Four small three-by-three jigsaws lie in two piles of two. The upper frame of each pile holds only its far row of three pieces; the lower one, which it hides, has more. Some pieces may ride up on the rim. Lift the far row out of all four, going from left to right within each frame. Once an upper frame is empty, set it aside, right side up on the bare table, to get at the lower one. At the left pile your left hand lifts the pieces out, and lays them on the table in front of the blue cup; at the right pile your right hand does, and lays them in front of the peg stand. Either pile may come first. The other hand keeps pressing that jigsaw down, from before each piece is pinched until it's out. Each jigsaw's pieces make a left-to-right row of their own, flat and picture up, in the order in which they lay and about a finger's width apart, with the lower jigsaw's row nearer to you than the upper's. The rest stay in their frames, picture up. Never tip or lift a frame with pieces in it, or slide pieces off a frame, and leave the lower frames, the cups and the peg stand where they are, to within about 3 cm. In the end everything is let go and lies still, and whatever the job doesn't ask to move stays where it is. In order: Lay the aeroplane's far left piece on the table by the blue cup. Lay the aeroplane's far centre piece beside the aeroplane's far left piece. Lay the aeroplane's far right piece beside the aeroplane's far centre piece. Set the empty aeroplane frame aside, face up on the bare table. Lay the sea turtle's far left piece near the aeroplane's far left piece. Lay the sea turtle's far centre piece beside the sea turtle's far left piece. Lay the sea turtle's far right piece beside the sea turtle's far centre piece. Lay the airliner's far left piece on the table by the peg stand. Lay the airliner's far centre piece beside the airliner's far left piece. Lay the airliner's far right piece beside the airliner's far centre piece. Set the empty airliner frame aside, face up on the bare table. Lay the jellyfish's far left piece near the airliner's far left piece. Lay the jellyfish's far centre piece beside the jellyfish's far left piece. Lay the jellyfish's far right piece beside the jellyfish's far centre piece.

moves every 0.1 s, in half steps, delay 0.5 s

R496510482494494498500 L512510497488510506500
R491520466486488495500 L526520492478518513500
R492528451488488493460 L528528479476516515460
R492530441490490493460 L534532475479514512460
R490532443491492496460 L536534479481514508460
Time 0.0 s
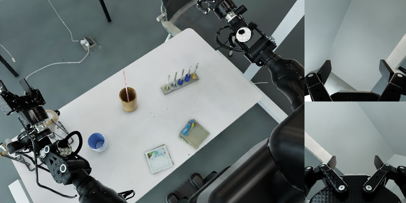C566 R545659451438469572563426523089e616673348 L385652339444464574480419445088e464663247

R489532444491492496460 L534536478483512510460
R487536440489492494460 L541538478482514511465
R488534439491490496468 L541538478481514508480
R488534439491490496484 L541538478481514508493
R490536440489492494500 L543540480482514511500
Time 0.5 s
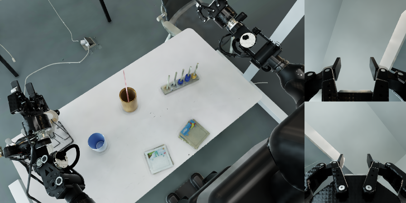C566 R542665440431479569558426536053e625676345 L394658337458473586482409462051e459662235

R487534440491492496500 L543538480482514511500
R487534440491490496500 L541536478483514510500
R487538438489490494500 L543538480483514510500
R487538440489492494500 L543540480481512508500
R487536440491492496500 L543538480480514510500
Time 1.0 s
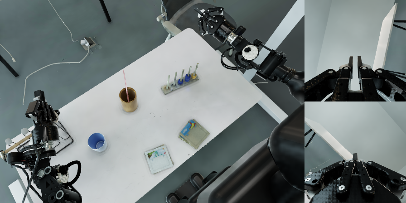C566 R539674424425488565551428547000e634680340 L405667333472484595487403480011e457660224

R487536438491490496500 L543538480482514511500
R487538440488490496500 L540538480483514510500
R487538440488492496500 L543540480483514510500
R487538438489490494500 L543538480482514511500
R487536438491490496500 L543538482481514508500
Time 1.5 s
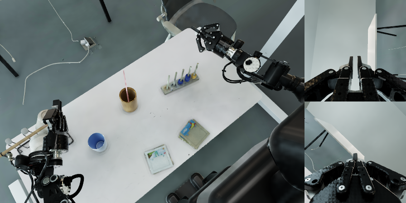C566 R535683409420497560545431556000e639681336 L416677329485498599494400497011e457657216

R487536440491492496500 L540536483483514510500
R486538439489492494500 L543536482483514510500
R486536439488490496500 L543536482483514510500
R486536439490490497500 L543536482482514511500
R485540436489490494500 L543538482482514511500
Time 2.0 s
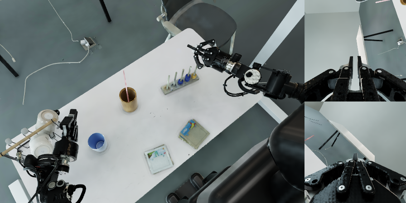C566 R532692393415505553537435566000e643683332 L428687324497514599504401514011e457653211

R486538439489490494500 L540536483483514510500
R486536439490490497500 L540536483483514510500
R487538438490492497500 L543538482483514510500
R486536439488492496500 L545536484483514510500
R486536439488490496500 L542538484483514510500
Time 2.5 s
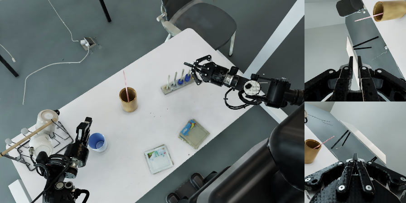C566 R529701378412514545528440574000e644685329 L439697320508530595516405529011e457650209

R486538439491490496500 L542538484483516510500
R486538439491492496500 L542538484483514510500
R486536439488492496500 L545538486483516510500
R486538439488490496500 L546540485483516510500
R487538440491490496500 L545538486484516508500
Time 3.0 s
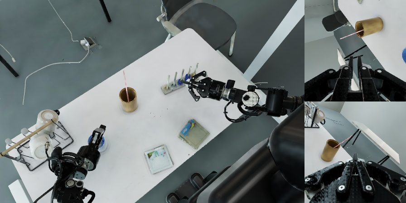C566 R525711363409521536520446582000e644688326 L450708316516546587528413541011e457649208

R486540442491492496500 L545538486483516510500
R486540442488492496500 L545540486483516510500
R486540442488492496500 L547540488483514510500
R486540442489490494500 L544540488483514510500
R487542440489490494500 L547540488483516510500
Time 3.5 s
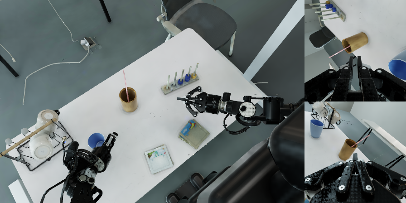C566 R522721347408528526511453588000e642691323 L460719311522561576541424550011e456648210

R488542443491492496500 L544540488484516508500
R488542443488492496500 L544542488484516508500
R486542442488492496500 L544544488483516510500
R486542445491492496500 L544542488483516510500
R486544442489490494500 L544542488483516510500
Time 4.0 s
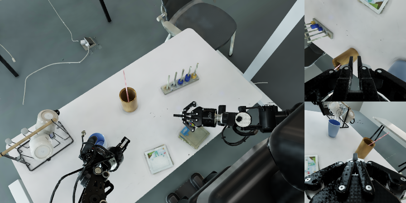C566 R519731332407534516502461592000e639695320 L471730307525575561554437555011e456650215

R486544442488490496500 L544546488483518510500
R485542446490492497500 L543546490484518508500
R487544448491492496500 L539546492484516508500
R486548445489490494500 L537548490483516510500e514506565
R487546448488490496500 L537548490483516510500e517502570
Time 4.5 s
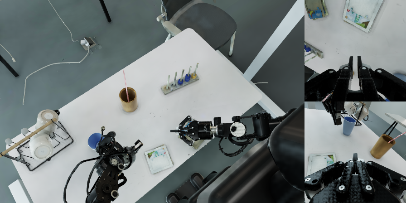C566 R516742317408539506493470595000e635699317 L480741302524586545567451557011e456653223

R487548450488492496500 L531542498484516511500
R490546457491492496500 L526538499483516510500
R490540463492492497500 L522534497485514506500
R492526477494496498500 L516524499491510506500e520488553
R494524481492494497500 L510520497490510507500e526480559
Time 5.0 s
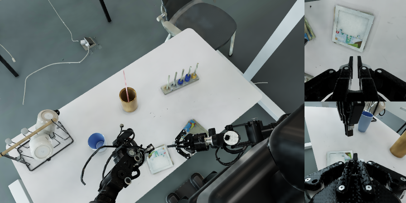C566 R513753303410542494484479597000e629703313 L490754298522594527578466553011e458657236

R495522484492492497500 L504514508488512509500
R496522489495494496500 L508512509490512507500
R497518490494496498500 L507514500491510506500
R497514490494496498500e485498514 L506510499492508504500e526484539
R498512496495496496500e484496518 L503510500491508506500e534480548
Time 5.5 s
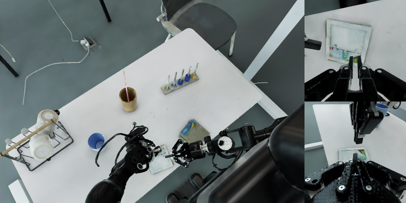C566 R511763294412544485478487597000e624705311 L494763296517598512585479548011e463658249

R497512500495494496500 L500506510490512510500
R500516500492492497500 L504508508487514508500
R498514499492494497500 L505510504488512506500
R499506502 L503506502495506504500e526498525
L504504498e514492515
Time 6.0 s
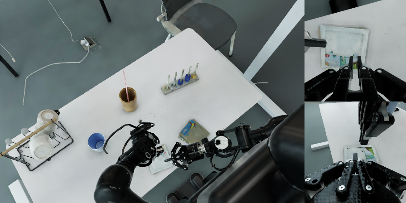C566 R511767291414546478473494596000e620705312 L495767295513599501589488543011e470657259

L501498506
L502498504
hold
hold
hold
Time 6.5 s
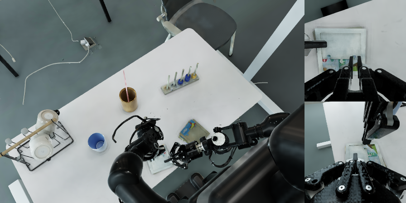C566 R511770291416547472468499595000e617705314 L495769296507599492593496537011e477657267

R499500494
R501502488
R502504487
R503504490
R501506496
R502508497
R502508497
R501508498e493496510
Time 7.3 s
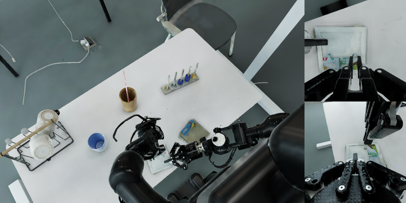C566 R511770290416546473469499595000e617705314 L495768296507599492593496536011e477656268

R501508498e492496511
R500506503
R503508502
R503508502
R503508500
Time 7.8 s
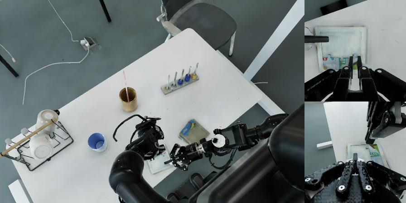C566 R511771289416546472469500595000e617705313 L495768296507599492593496536011e477656268

R501508498
R500508497
R501508498
R501506498
R501508498e493496510
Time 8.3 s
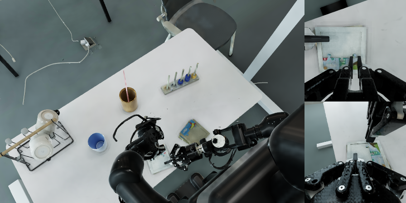C566 R511772289416546473469499595000e616705314 L495768296507599492593496536011e477656268

R501508498e490496510
R502506501
R502506501
R500508500
R500508500
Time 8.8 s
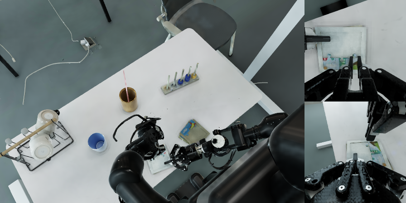C566 R511774289416546473469500595000e615705314 L495768296507599492593496536011e477656268

R501508498
R501508498
R501508498
R500500500
R500500500500500500500
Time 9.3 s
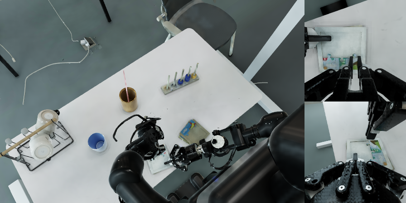C566 R511775289416546473469499595000e614705315 L495768296507599492593496536011e477656268

hold
R502504501
hold
hold
L505508494
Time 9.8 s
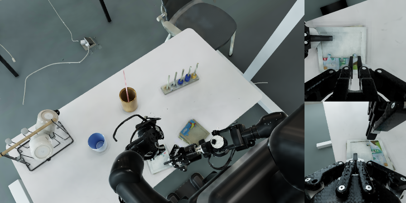C566 R511775289415546472469499595000e613705314 L495768296507599492593496536011e477656268

L506516489
L507514488
L506514492
L504514495e513502510
L502512497e513500512
L500508503
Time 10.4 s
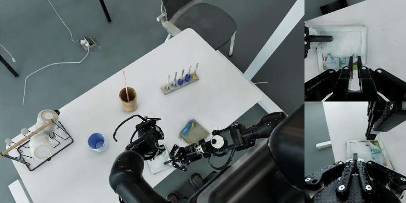C566 R511775289415545473469499595000e613705314 L496769296507599493593496536011e478656268

L500510503
L500512500
Re494496511 L501510498
Re494496511 L501508498
R500502503 L500506497
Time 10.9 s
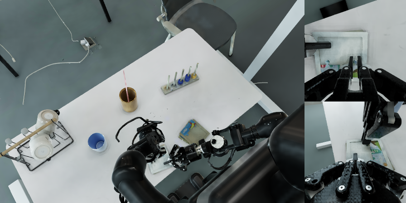C566 R511775289415545473469499595000e613705314 L497772294507599492593496536011e479658269

R500502503 L501502498
L501502498
L500502497
L500502497
hold
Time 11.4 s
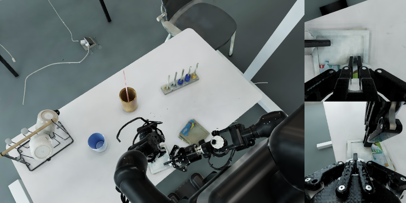C566 R511775289415545472468499595000e612704315 L496774295507599493593496536011e480659269

hold
hold
L500500500500500500495
L500502500500500500495
hold
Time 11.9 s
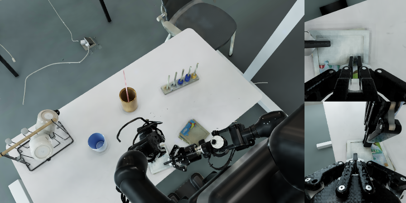C566 R510775289415545472469499595000e612704315 L497775295507599493593496536011e480659269

hold
hold
hold
L497498500
L497494500
L497484500
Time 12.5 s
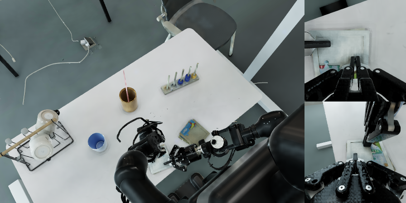C566 R510775289415545472469499595000e612704316 L497775295507599493593496536006e480659269

L498476503
L475476496500496500500
L454480488500492500500
L434488481502488501500
L431492478502490501500
L429496474500490500500
L432498474500488500500
L429500474499488502500
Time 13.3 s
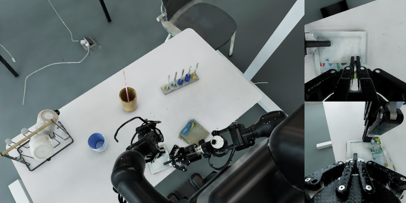C566 R510775289415545472469499595000e612704316 L494771294508599492593496537006e478656268

L429500474500490500500
L431502476502490501500
L429504474500488503500
L432506474500488500500
L432506474500490500500
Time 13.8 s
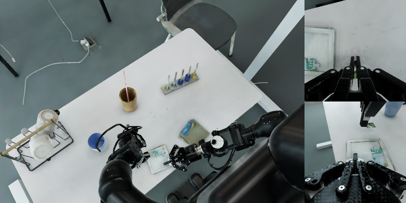C566 R510775289415545472469499595000e612704316 L478770288508599493589496545006e470654261

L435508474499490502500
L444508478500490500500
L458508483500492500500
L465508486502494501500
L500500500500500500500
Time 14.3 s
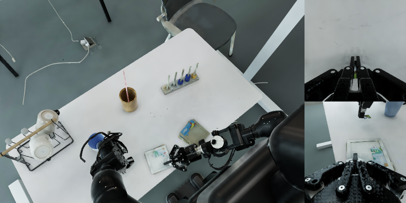C566 R510775289415545472469499595000e612704316 L461771282509599494585496552005e466656255

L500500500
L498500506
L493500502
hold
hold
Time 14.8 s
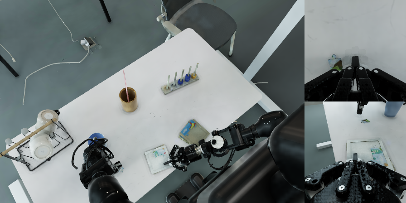C566 R510775289415545472469499595000e612704316 L450773277509599494582496557002e466660252

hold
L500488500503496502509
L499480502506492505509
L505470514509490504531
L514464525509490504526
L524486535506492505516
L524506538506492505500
